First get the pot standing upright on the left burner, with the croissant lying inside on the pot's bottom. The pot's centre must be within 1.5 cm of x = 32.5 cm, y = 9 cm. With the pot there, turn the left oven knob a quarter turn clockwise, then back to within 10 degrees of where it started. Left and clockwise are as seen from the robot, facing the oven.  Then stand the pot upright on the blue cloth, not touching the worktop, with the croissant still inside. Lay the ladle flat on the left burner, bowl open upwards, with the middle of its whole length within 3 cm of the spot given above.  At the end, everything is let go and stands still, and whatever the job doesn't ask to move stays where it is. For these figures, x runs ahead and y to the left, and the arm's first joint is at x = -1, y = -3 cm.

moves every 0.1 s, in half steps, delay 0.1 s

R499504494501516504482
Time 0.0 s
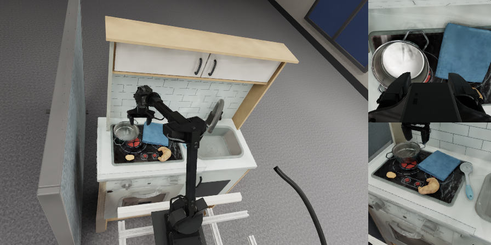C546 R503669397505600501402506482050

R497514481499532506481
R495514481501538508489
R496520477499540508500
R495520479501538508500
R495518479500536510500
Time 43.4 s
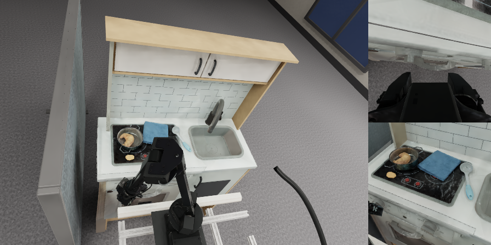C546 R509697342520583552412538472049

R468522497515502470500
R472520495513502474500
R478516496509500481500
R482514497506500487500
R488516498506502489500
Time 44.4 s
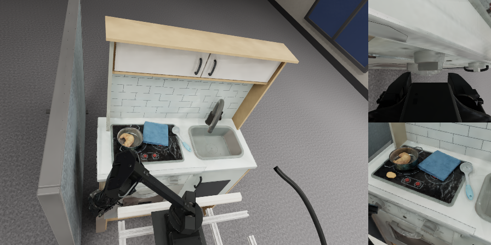C546 R504705343551559563433573486049

R489502494
R491502494
R490502496
R492502497
R494500497
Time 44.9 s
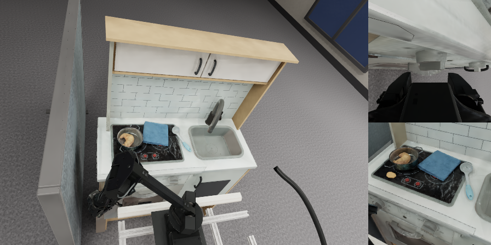C546 R503705343551559563433573486049

R496500497
R498502500
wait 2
R501498508
R502498514
R501498516
R502498512
R502500514
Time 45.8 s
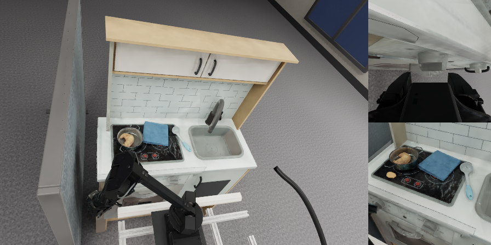C546 R503705343550559564433573486049

R501502516
R501502518
R500502514
R499502508498500502476
R499502504498500502476
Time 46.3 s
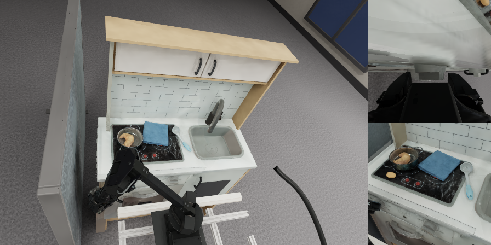C546 R503705346551558564433573486044

R499502504498500502487
R497502504498498502487
R497502504498498502487
R497502504
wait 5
R500500502497500518490
R498502502492500533490
R493502503489498541490
R497502504489500541490
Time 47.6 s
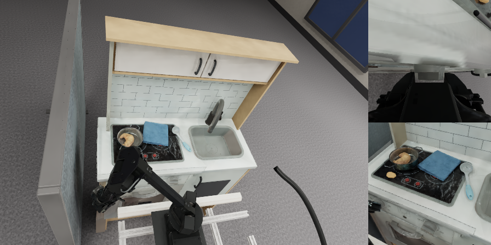C546 R503705346542565563425564484039

R500502502489500541490
R500502502487500540490
R499502504487502540490
R499500504487502538490
R499500504487500538490
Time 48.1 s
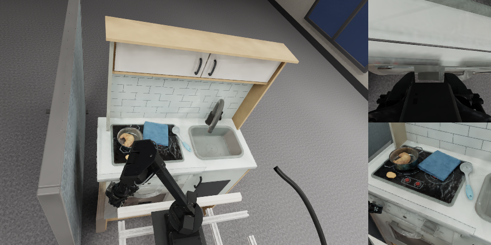C546 R502705346514581557407531480039

R497500504487500538490
R499502504488500536490
R499500506490500537490
R497500506490500537490
R497502504490500537490
